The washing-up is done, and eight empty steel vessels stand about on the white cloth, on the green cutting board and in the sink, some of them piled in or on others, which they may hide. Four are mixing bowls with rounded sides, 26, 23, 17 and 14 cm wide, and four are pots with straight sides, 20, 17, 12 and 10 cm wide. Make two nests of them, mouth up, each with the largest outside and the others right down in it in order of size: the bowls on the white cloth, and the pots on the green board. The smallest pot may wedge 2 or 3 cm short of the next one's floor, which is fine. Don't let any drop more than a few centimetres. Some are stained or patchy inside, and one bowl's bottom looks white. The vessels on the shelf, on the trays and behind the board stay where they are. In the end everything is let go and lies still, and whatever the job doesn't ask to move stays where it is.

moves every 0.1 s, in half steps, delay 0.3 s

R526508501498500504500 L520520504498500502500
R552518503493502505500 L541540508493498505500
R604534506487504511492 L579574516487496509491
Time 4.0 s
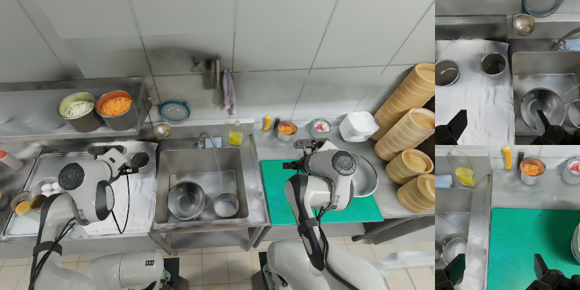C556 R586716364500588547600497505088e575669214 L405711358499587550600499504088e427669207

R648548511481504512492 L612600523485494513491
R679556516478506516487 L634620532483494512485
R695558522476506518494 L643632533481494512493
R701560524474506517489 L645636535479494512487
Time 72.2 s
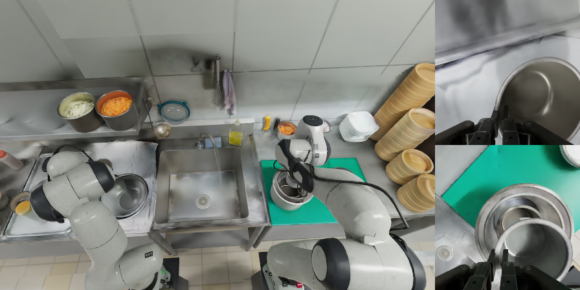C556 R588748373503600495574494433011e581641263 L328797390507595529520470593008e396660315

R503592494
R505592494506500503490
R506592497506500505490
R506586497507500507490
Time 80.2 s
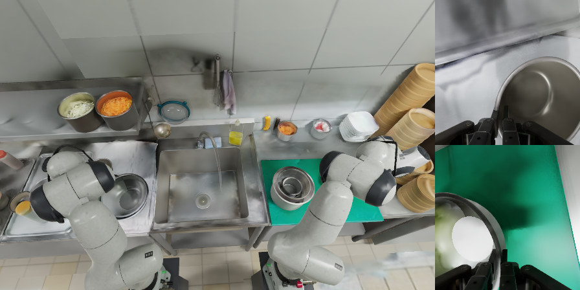C556 R690789374475597505595525480009e611667327 L328797390507595529520470593008e396660315

hold
hold
hold
R500472500
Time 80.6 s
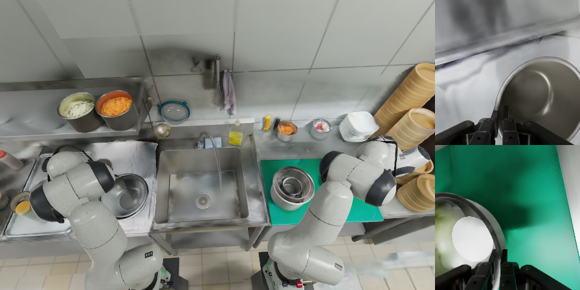C556 R689789374475597504594526480009e611667327 L328797390507595529520470593008e396660315

R500446500
R496396500
R488354497
R457324490
R427312485
R386332478498500498491
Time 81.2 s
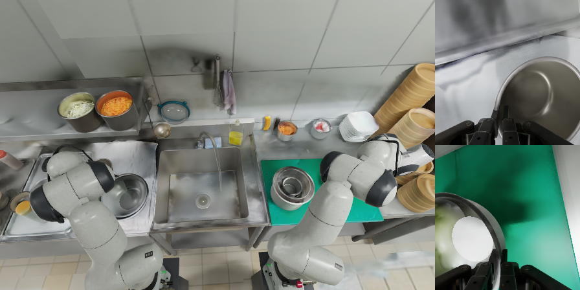C556 R691777374474596505594527481009e608663323 L328797390507595529520470593008e396660315

R352358471
R321398464500498498491
R301428458
R291454455502496498491
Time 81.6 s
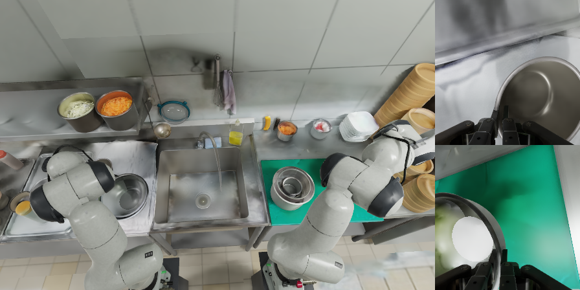C556 R680752373475597503595526482009e600652309 L328797390507595529520470593008e396660315

R291470457504496496491
R291484459506496497491
R293490461507496495491
R297494461507496493491
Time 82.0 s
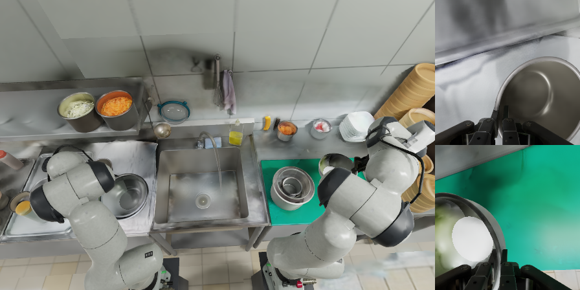C556 R656744369473596501595527482009e592643291 L328797390507595529520470593008e396660315

R303496462507496491491
R307498462507496491491
R309500461507496489491
R313500461507498489491
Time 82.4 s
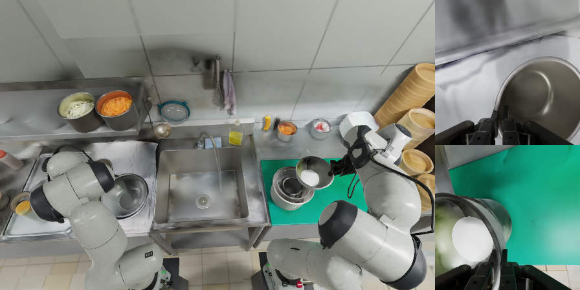C556 R623743364470596500595529485009e585641267 L328797390507595529520470593008e396660315

R315500461509498489491
R317500463509498489491
R314500469511500491491
R314500473511500493491
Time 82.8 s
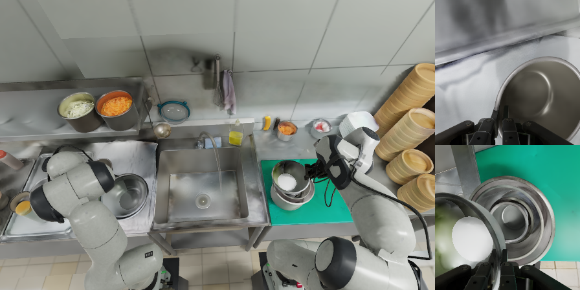C556 R598744360472596498595528488009e581644253 L328797390507595529520470593008e396660315

R316500475511500493491
R317500480511500495491
R321502482511502495491
R322502486511502495491
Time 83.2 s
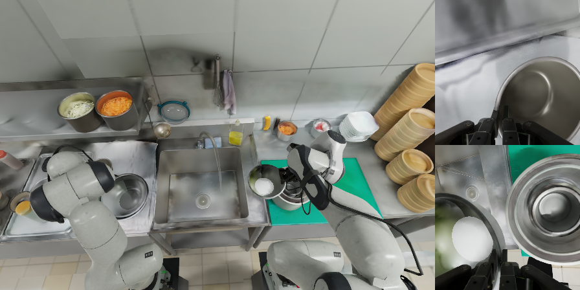C556 R570744356473596497596526491009e580647243 L328797390507595529520470593008e396660315

R324504490509502495491
R324504494509500495491
R323506500506500497491
R320508510
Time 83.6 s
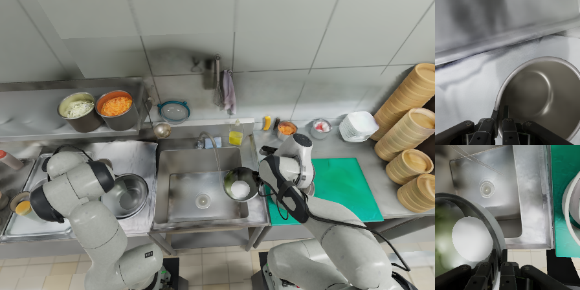C556 R541744353474596498596526494009e582648241 L328797390507595529520470593008e396660315

R317508518502500496491
R313510525
R306510527500498498491
R302512528
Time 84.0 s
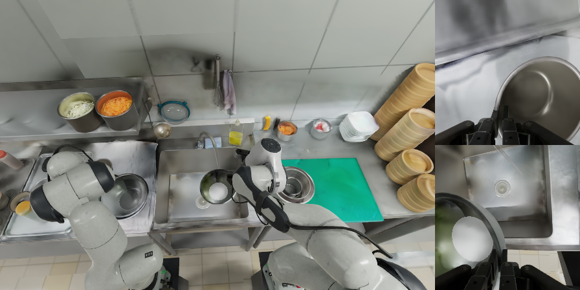C556 R512743351475597500597525497009e579645248 L328797390507595529520470593008e396660315

R300510528500498500491
R300510528
R300508530500498500491
R300508530502498498491
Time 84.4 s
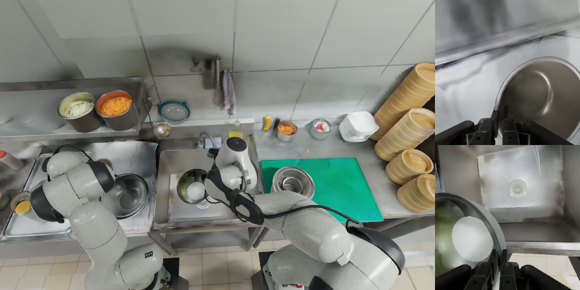C556 R488744353476597500597524498009e573642262 L328797390507595529520470593008e396660315

R298508532502496500491
R294510530
R290512527502496502491
R288518525
